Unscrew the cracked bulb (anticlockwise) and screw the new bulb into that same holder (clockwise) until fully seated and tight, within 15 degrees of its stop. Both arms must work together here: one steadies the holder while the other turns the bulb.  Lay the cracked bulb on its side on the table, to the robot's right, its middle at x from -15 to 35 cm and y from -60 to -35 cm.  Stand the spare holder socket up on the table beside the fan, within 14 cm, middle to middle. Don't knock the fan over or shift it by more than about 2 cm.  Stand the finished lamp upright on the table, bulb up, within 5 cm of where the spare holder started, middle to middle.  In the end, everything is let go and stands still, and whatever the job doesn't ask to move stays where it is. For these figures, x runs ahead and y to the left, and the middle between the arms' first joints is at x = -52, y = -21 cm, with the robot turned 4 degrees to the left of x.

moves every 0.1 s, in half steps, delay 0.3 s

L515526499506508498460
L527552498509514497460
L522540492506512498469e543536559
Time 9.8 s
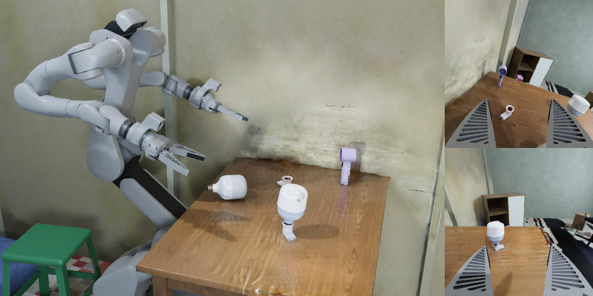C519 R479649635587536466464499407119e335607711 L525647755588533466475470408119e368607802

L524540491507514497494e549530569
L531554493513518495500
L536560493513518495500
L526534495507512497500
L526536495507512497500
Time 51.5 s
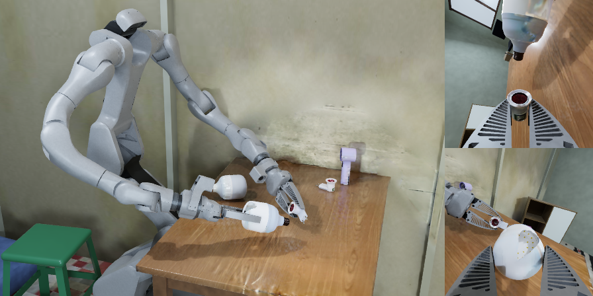C519 R524689617596527511518478404100e371632635 L566697647539538416454587518035e487631784

R499520479513510495490
R501520485511508496490
R501516485509508495490
R500512489509506495490
R501508491507504497490
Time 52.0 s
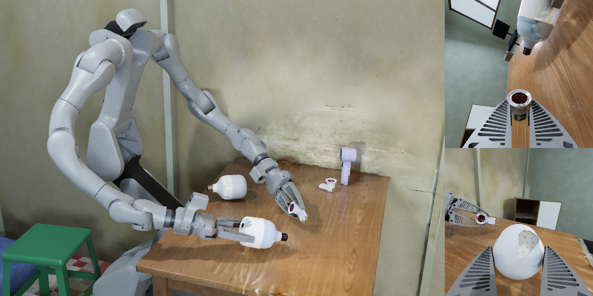C519 R522697610597522504506493400100e374638642 L566697647539538416454587518035e487631784

R504504492506504498490
R502504495503504497490
R500506496503504497490
R500504496503502497490
R502504495506502498490
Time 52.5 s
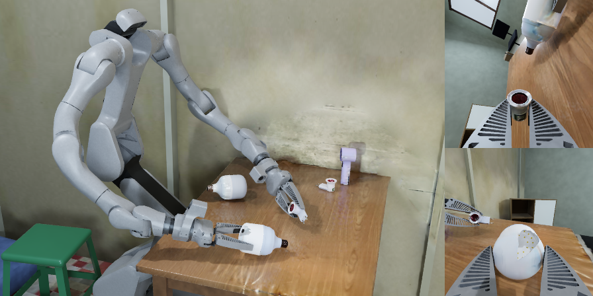C519 R522701608598520501501498400100e377641645 L566697647539538416454587518035e487631784

R503500497
hold
hold
hold
hold
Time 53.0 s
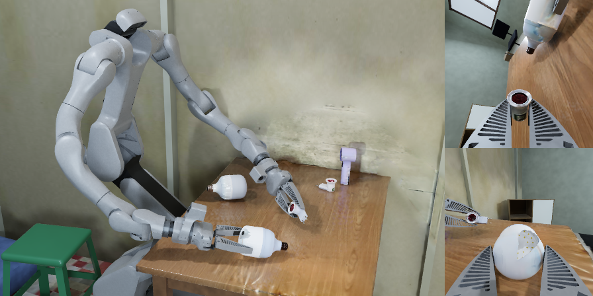C519 R522702607598519500500500400100e378642647 L566697647539538416454587518035e487631784

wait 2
R500500500499500498521
R500498500499500498521
R500498500500500500514
hold
R497504497
R497504497
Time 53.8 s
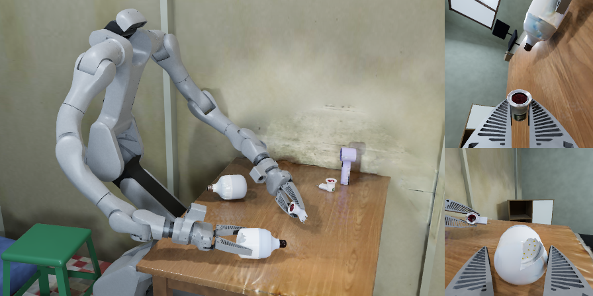C519 R522701608598518500500501400118e379642647 L566697647539538416454587518035e487631784

R497504497
R471490498 L498500505498498505490
R446474499 L496498508496498512490
R446480505 L499500509497498510490
R448482521500498504500 L498498507497498510490
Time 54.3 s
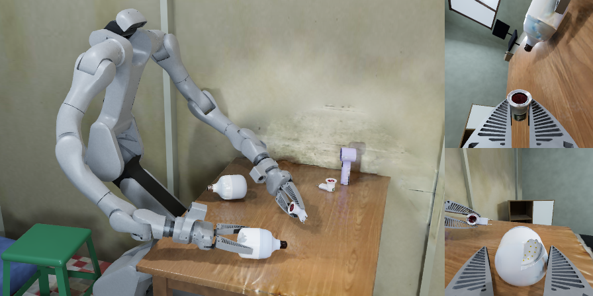C519 R521700607598518499499501400118e376640646 L565697647539538416453587517035e487631785

R447470530500498506500 L495498510495496515490
R444470538501496508500 L498498511495496515490
R459476556502494512500 L497500514496496517490
R475478569503494514500 L496498517493494522490
R482478577504492516500 L496498518494494524490
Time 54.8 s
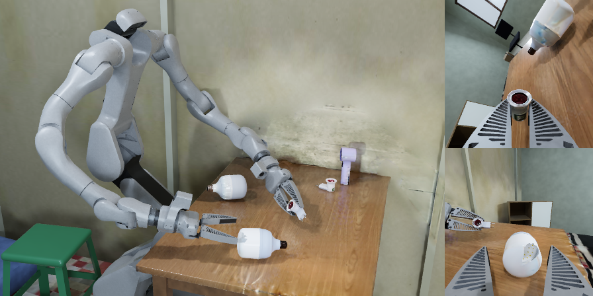C519 R508691610598520500499500400118e361632643 L564696649537539415443581512035e486632787

R485490552502494510500 L499504513497496514490
R485490552502494510500e475474496 L499502513497496514490
R488478560500496513500e472466493 L497500516495494521490
R486476576501494515500 L496498518493492522490
R488488554503494509500 L498502511497496514490
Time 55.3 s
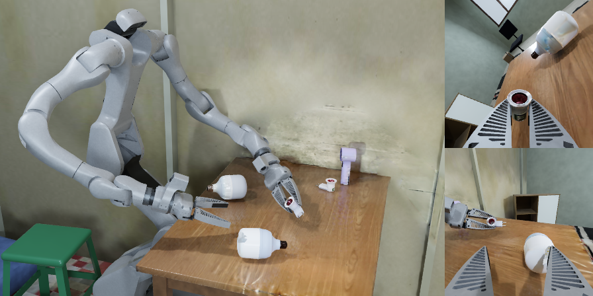C519 R505685623595530504503502400118e350620638 L563695651533540414430571506035e484633789

R487490552503494509500 L496504512497496516490
R486480561502496512500 L497498516493494522490
R484478577501494515500 L496498517492494524490
R488490554502494510500 L495504510497496514490
R488492554502494510500 L498502511497496514490
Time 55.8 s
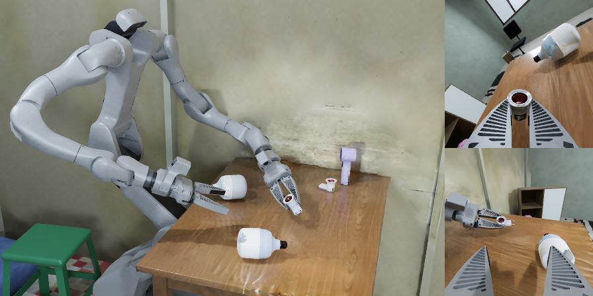C519 R503679636592538507506504400118e345613636 L561693655529540413418558499035e482635791

R487488562503496514500 L495500515495494521490
R484486578504494516500 L496500517494494524490
R489492551501494508500 L495502510495496515490
R489494551501494508500e502502499 L498502511495496515490
R485494563500494513500e509504495 L495500515495494521490
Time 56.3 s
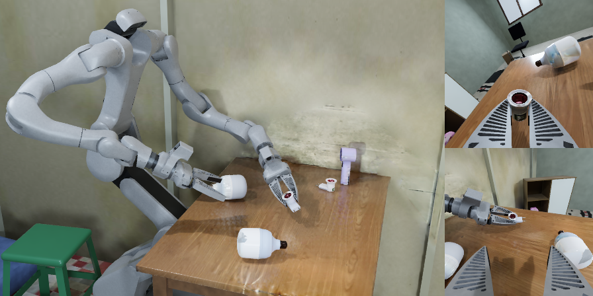C519 R500675651587548511509507401118e345608632 L560693658526540412410542493035e480636793

R489484573503494514500 L496500517494494524490
R496486546500496506500 L495502510497496514490
R496490546498494507500 L496504512497496516490
R490498564502494512500 L495500515493494522490
R491494574502492512500 L496498517492494524490
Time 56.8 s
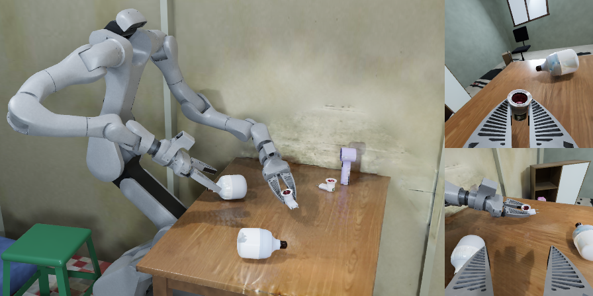C519 R496674665581556515512509401118e348608630 L559692660523540411405528488035e478636794

R499490543500494504500 L493502509497496516490
R500490540498494505500 L495502510497496516490
R488504560500494511500 L494500513493496522490
R497496565499492509500e557548494 L496500517494494524490
R508488538e539540502 L496504512497496516490
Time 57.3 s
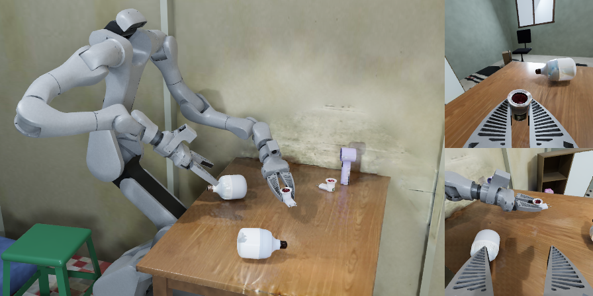C519 R491676679574565520515513402118e355612626 L557691663520538410402511483035e477637795

R511484536499496503500 L493502511495496515490
R494500558502496510500 L494500513493494522490
R505492564501494508500 L491502516495494526490
R514484537 L495500508497498516490
R529494527499498498500 L495502508497498514490
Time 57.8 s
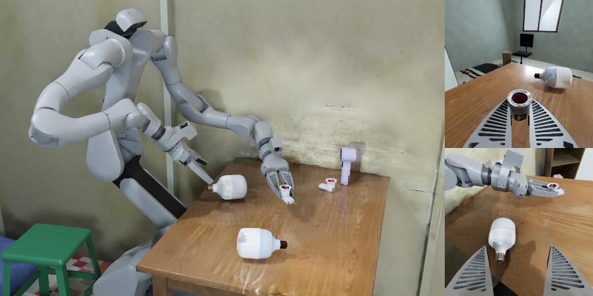C519 R486680694564573523518516403118e365621627 L556690666517536408403493479035e475638795

R521520535501498502500 L496500512494496517490
R527516533501498502500 L496502512496496517490
R524514523e528538541 L495504510497496514490
R520508520502498499500e520530535 L496502508498496511490
R512504515 L495502504499498509490
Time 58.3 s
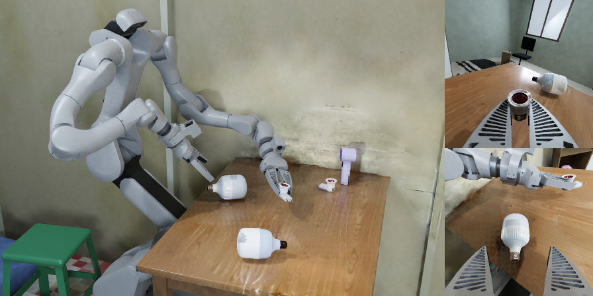C519 R488683704560576525519517403118e375633634 L555689669515534407405478477035e474638796

R507500506 L495500508497498514490
R505498502 L495498515493496522490
R503498501 L495502515493494522490
R503498501 L495504508497496516490
R503496503e504508511 L493504509497498514490
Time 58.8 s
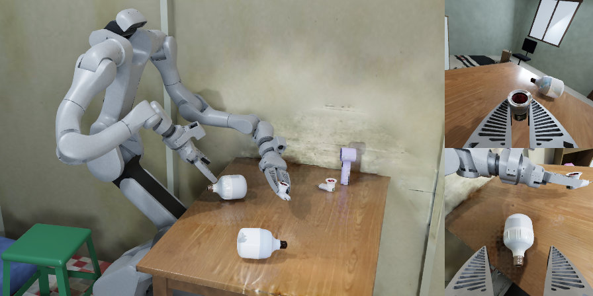C519 R490685706560576526520518404118e378638639 L554688671513532406409466475035e474639796

Re503510514 L495498510495498515490
L495500510496496517490
L495500510496496517490
L496502506499498509490
L497504503
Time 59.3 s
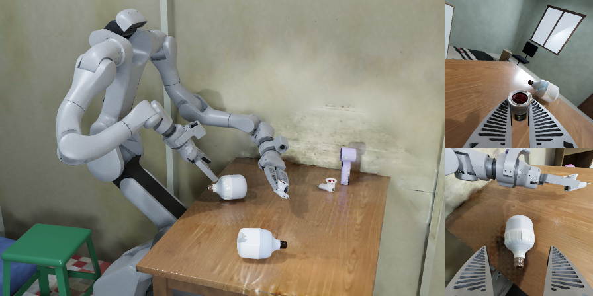C519 R491684707560575527520518404118e378638640 L553687673512529405416453475035e473639797

hold
L501504502
L501504502
L501504502
L501504502
